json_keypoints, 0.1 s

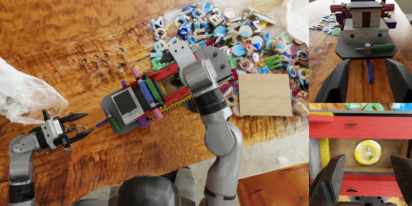R 370 -69 102, 26 17 -95, 51 -86 -1, 54. L 226 187 106, 44 -87 -21, -89 -45 -2, 40. Camera 117 -2 846, 23 1 -97, 4 -100 0
{"right": {"points": [338.5, -89.4, 216.0, 350.8, -37.5, 102.3, 388.4, -101.0, 101.4]}, "left": {"points": [172.8, 291.7, 130.5, 198.7, 173.4, 105.1, 252.7, 200.4, 106.1]}}

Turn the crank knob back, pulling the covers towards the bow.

{"right": {"points": [337.0, -93.7, 232.4, 352.7, -48.3, 117.9, 385.3, -103.3, 118.4]}, "left": {"points": [172.9, 291.6, 130.3, 198.7, 173.3, 105.0, 252.6, 200.2, 106.2]}}
